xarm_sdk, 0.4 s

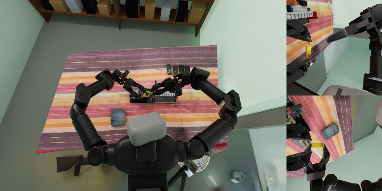R 388 -70 328, -16 85 -50, 51 51 69, 27. L 379 -2 290, -57 -78 -26, -82 54 20, 48. Camera 66 0 1286, 30 0 -96, -5 -100 -2
right.set_servo_cartesian([388.0, -70.1, 327.9, 125.8, -31.1, 170.2])
right.set_gripper_position(246)
left.set_servo_cartesian([378.6, -2.5, 290.4, 142.5, -70.7, -87.4])
left.set_gripper_position(438)

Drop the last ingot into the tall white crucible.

right.set_servo_cartesian([386.2, -59.9, 321.9, 125.8, -31.1, 170.2])
right.set_gripper_position(252)
left.set_servo_cartesian([379.1, -2.8, 291.3, 142.8, -70.9, -87.7])
left.set_gripper_position(37)
